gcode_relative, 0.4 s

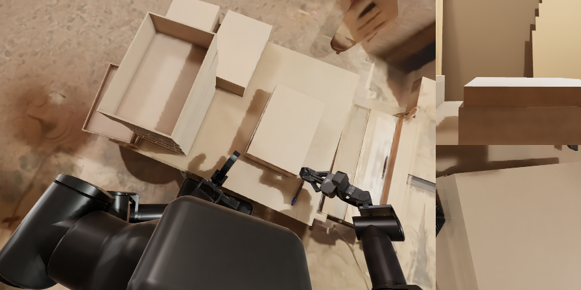R 350 -281 61, 20 72 -67, 97 -26 1, 0. L 316 0 113, 97 -24 0, 0 -1 -100, 103. Camera 157 29 951, 18 7 -98, 39 -92 0

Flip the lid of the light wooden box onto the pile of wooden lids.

T1 G91 G1 X-1.0 Y-8.3 Z10.6 A1.0 B-0.2 C0.4 S0.0
T2 G91 G1 X-0.2 Y0.3 Z-0.3
